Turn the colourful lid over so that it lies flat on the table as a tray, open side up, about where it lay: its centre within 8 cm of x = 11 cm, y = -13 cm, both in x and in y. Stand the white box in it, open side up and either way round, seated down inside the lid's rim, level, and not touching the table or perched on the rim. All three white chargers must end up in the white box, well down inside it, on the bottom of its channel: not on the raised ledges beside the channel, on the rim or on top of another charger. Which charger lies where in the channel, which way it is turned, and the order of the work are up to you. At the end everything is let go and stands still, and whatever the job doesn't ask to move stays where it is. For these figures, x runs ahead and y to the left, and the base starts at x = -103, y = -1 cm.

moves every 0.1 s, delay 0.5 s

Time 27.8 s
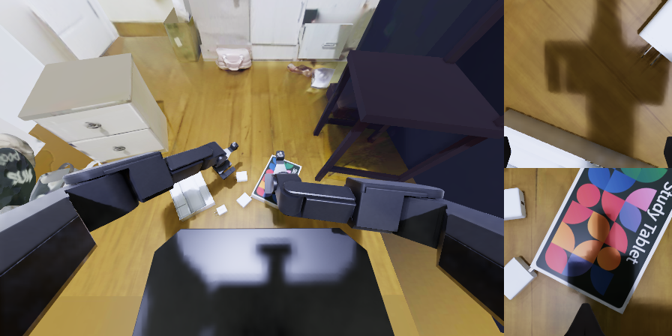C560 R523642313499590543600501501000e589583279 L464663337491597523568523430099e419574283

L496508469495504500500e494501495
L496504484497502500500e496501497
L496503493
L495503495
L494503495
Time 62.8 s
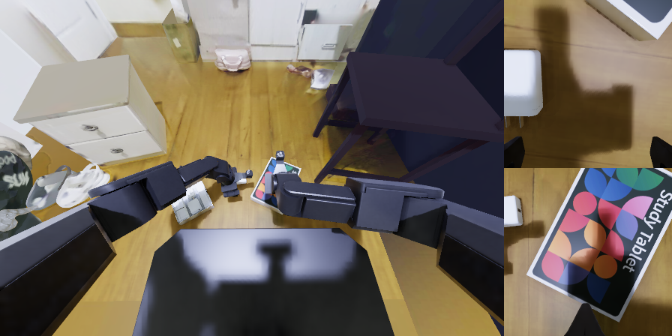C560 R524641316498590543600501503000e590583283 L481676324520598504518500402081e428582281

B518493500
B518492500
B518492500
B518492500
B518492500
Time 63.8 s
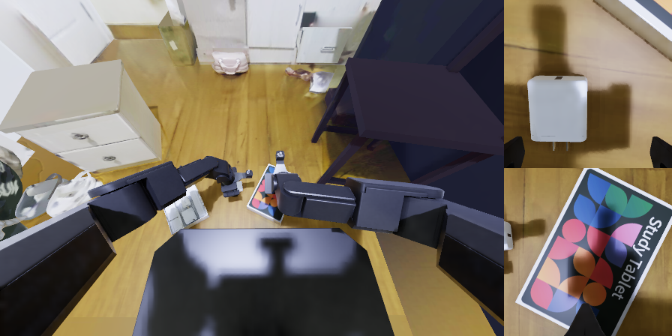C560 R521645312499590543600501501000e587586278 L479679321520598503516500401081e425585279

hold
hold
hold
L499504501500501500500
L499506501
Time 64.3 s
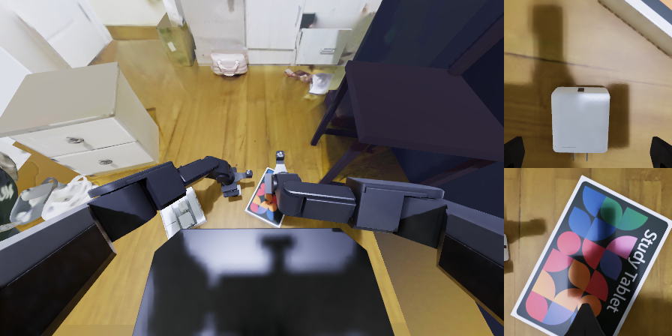C560 R525642316499590543600501501000e591584282 L483676325520598504517500401081e429582283

L497511502
L497514503499501500500
L497516502
L496516503
L497516501
L497515500
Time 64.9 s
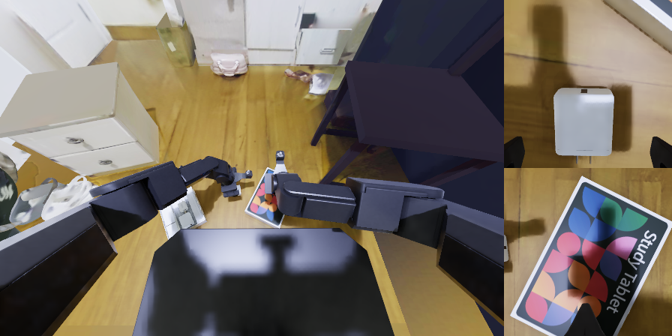C560 R525642316499590543600501501000e591584282 L483678325521598504516501401081e430582283

L497510500
L497507500
L497507501
L499509501
L500507501
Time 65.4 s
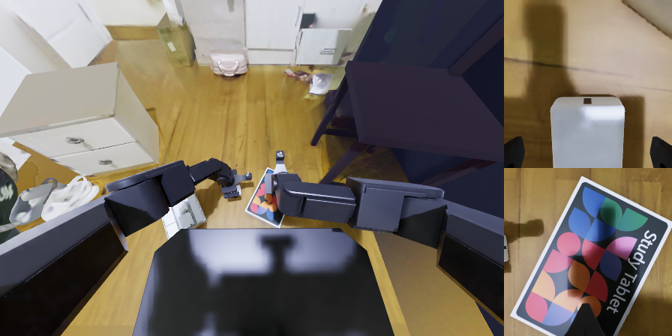C560 R525642316499590543600501501000e591584282 L483685326522598503515500401081e437583286

L499506501
L498506502
L498505501
L499502501
L500501501501500500460
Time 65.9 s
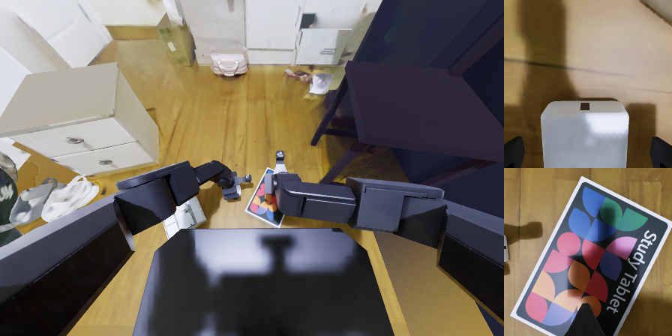C560 R525642316499590543600501501000e591584282 L482688325521598502515499401081e441583287

L499501501501500501460
L499501499500501500469
L500500499500501500489
L499501500500500500489
L499501500500500500489
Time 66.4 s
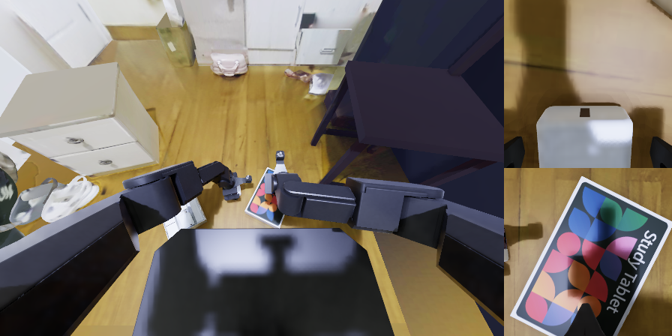C560 R525642316499590543600501501000e591584282 L482690325521598503515499401075e444583287

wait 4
L500498500
L500496500
L501487500
L498480500
L499470502
L502465500501499497490
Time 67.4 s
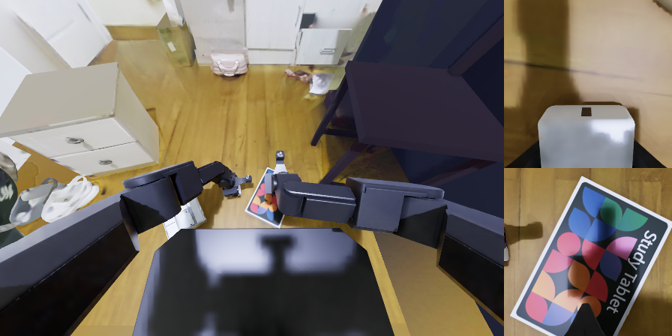C560 R525642316499590543600501501000e591584282 L482690326520598503515500401049e443583287

L502466499501497496490
L497470499501494496490
L487482499501488497490
L480490499501484498490
L475496497500482499490
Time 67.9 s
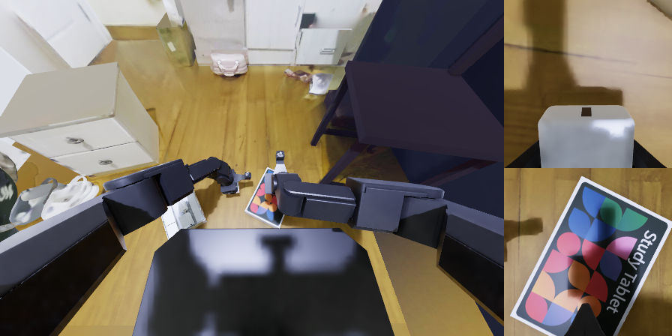C560 R525642316499590543600501501000e591584282 L480681326517598503515500401049e434582285

L474498497500482499490
L473497499500481498490
L473497499500481498490
L471497499500481499490
L472498499500481499490
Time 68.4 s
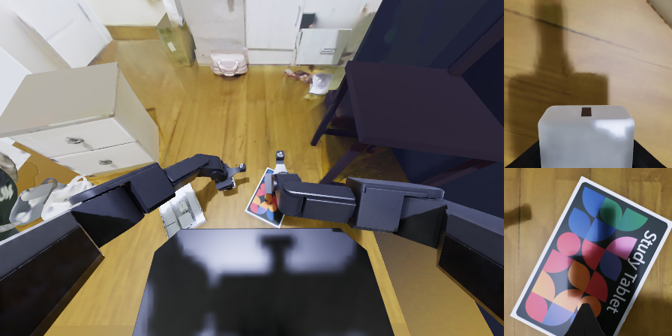C560 R525642316499590543600501501000e591584282 L475671326518598507533501406049e421582278

L473497500501481499490
L472497499501481499490
L472497499501481499490
L471497499500481500490e487499485
L472497500500481500490e488499487
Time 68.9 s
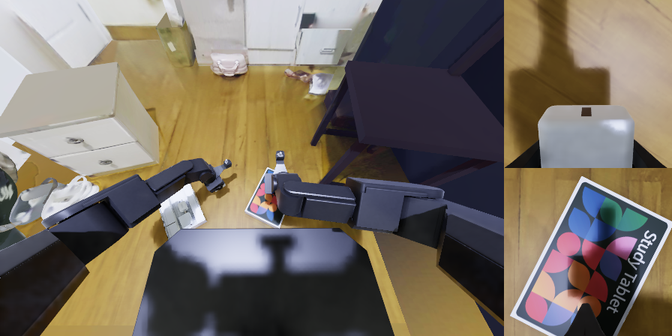C560 R525642316499590543600501501000e591584282 L463671326515598512562500422049e413584268

L470496501501482500490
L471497499501481499490
L470498498500481500490
L471497498500481499490
L471496500501480499490
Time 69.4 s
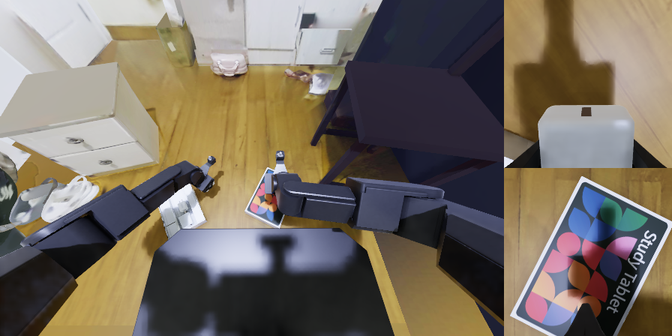C560 R525642316499590543600501501000e591584282 L450670326510598517585501447049e408585261

L469497500501480500490
L469498499500481500490
L470497499500481500490
L468498499501480500490
L468499498500480500490
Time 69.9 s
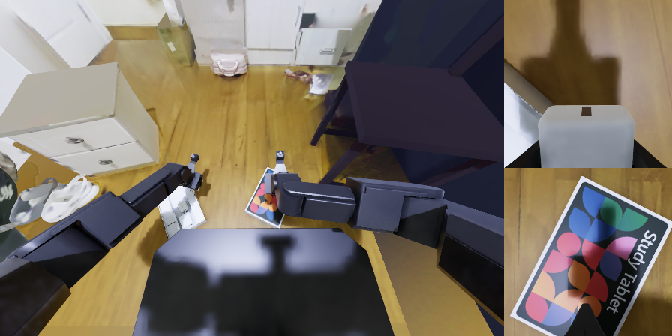C560 R525642316499590543600501501000e591584282 L437669326504598520598501478049e405586255

L468500497500480500490
L468500498500480500490
L470502497499481500490
L480504496499488499490
L484505498500489499490
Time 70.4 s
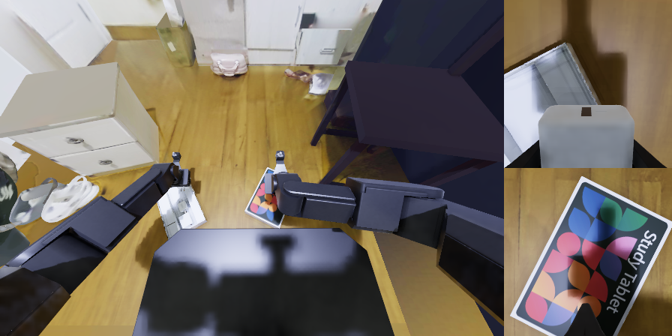C560 R525642316499590543600501501000e591584282 L425668327497598521599501511049e404587251

L485506498500488499490
L486507498499489499490
L492509498499492499490
L496509500500494499490
L498508502501495499490
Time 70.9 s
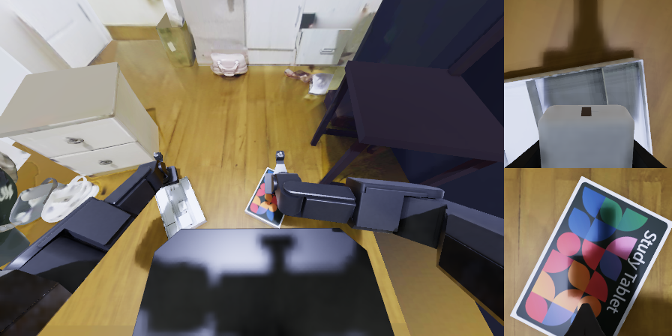C560 R525642316499590543600501501000e591584282 L412667326491598519593501538049e404587249

L498507503501496499490
L499507503500497498490
L500508503
L500506503
L502504502
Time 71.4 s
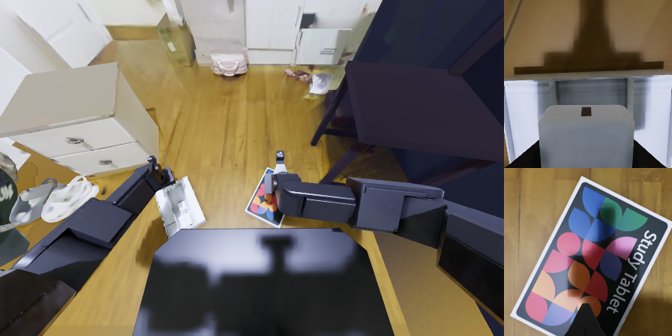C560 R525642316499590543600501501000e591584282 L407670325488598517587502549049e405588249

L501502502
L502501503
L502501503
L502500503
L502500502
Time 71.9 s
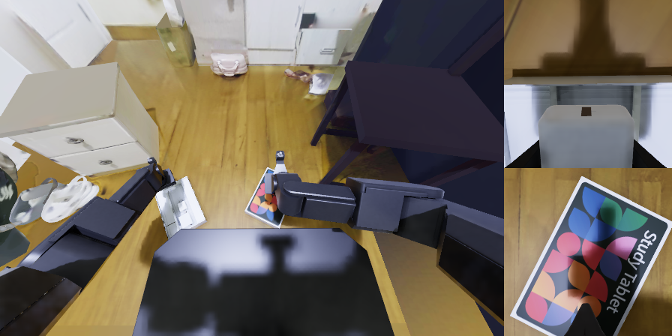C560 R525642316499590543600501501000e591584282 L406673325488598517586502551049e406589251

hold
hold
hold
L501504500
L502507499
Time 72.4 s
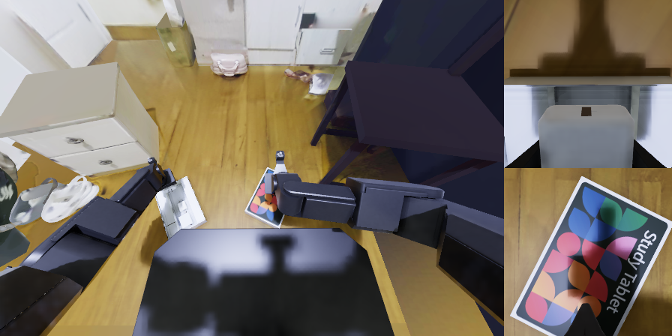C560 R525642316499590543600501501000e591584282 L406673325488598517586501551049e407589251

L502509498
L501507498
L500506498
L500507499
L502508499
L502509498
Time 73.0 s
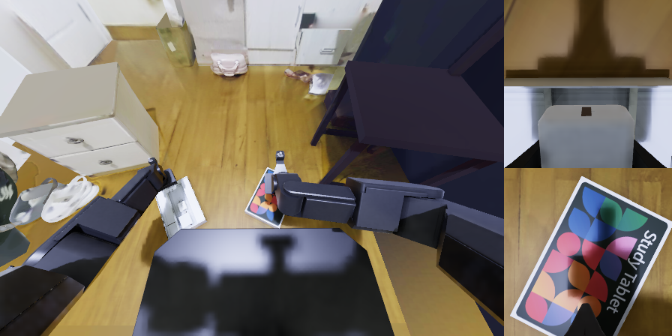C560 R525642316499590543600501501000e591584282 L407674326489598518586501552049e408589251

L501509498500499501490
L501509498
L502508497
L500508498
L498508499
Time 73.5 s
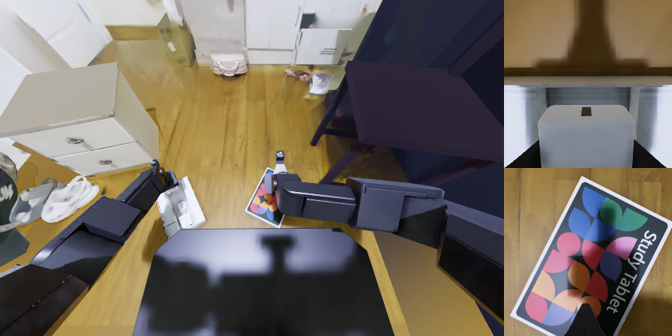C560 R525642316499590543600501501000e591584282 L408677325489598518586500552049e409590252

L498509499
L500509498
L500509498
L500510498
L499510498
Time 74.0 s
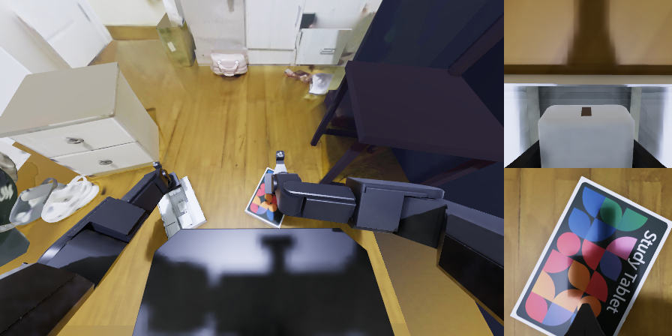C560 R525642316499590543600501501000e591584282 L409680325488598518585501552049e411591252

L499510498
L498510498
L499509498
L499508498
L499509498
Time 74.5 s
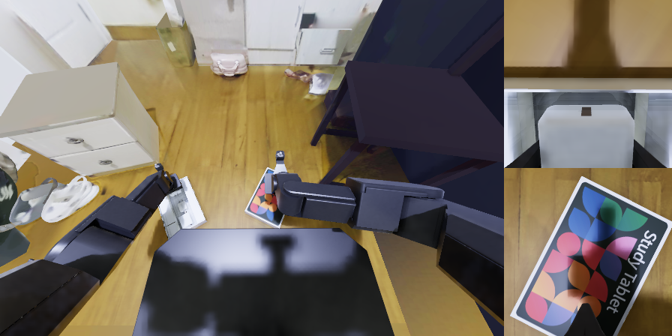C560 R525642316499590543600501501000e591584282 L409684325488598518585501552049e413592254

L499507498
L499504498
L499502498
L500502499
hold
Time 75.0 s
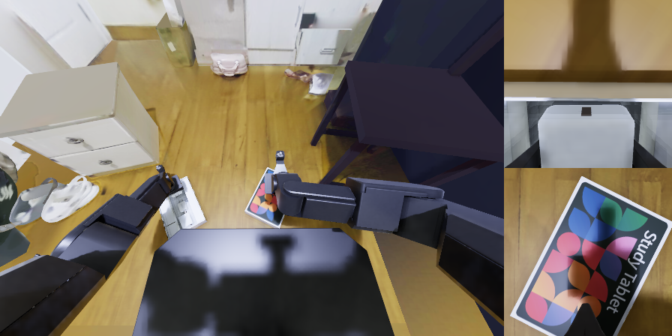C560 R525642316499590543600501501000e591584282 L409687325488598518585501552049e415592257

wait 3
L500501500500500500514
L500501499500500500512
L500501499500501500509
hold
hold
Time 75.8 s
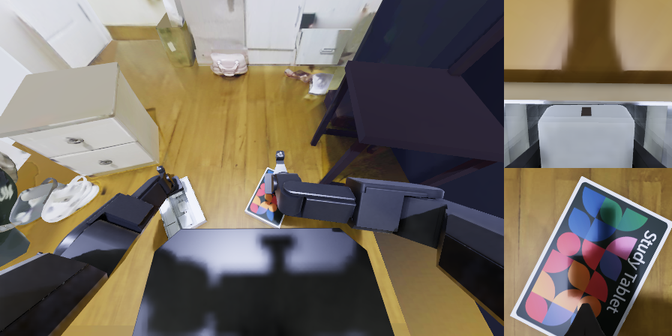C560 R525642316499590543600501501000e591584282 L408688325488598518585501553049e415592257

hold
L499499499
L499496499
L499486501
L499480500
